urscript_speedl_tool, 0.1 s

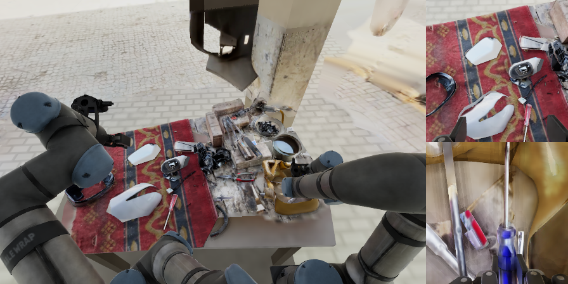R 424 955 537, -9 97 22, 8 -21 97, 22. L -324 527 431, -1 89 46, 100 -1 4, 87. Camera 1000, 0 76 65, 100 0 0

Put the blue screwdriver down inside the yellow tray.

speedl(in_tool([0.001, -0.004, -0.005, 0.00, 0.00, 0.00]), a=5) # right
rq_move(157) # right
speedl(in_tool([0.000, 0.000, 0.000, 0.00, 0.00, 0.00]), a=5) # left
rq_move(0) # left
